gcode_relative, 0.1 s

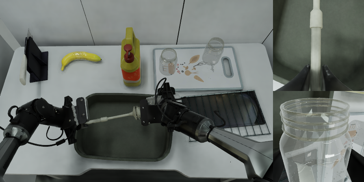R 322 -57 136, 53 2 -85, 84 11 53, 75. L 251 224 128, 18 -35 -92, -97 -23 -11, 15. Camera -5 0 869, 46 6 -89, 3 -100 -5

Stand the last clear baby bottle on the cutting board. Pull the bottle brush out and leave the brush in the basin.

T1 G91 G1 X7.8 Y-4.6 Z1.8 A3.6 B-0.8 C-1.6 S55.4
T2 G91 G1 X-0.9 Y-2.2 Z0.5 A-0.2 B0.4 C0.0 S0.0
